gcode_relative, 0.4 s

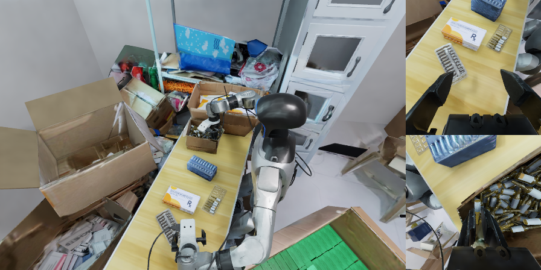R 258 -200 105, -14 24 -96, 84 -48 -25, 9. L 214 285 115, 24 -68 -69, -94 -35 2, 82. Camera 92 515 920, 21 -65 -74, -95 -31 0

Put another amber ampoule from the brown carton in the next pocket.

T1 G91 G1 X-3.4 Y13.8 Z57.9 A0.4 B-2.2 C15.5 S2.6
T2 G91 G1 X0.0 Y0.0 Z0.0 A0.0 B0.0 C0.0 S82.2
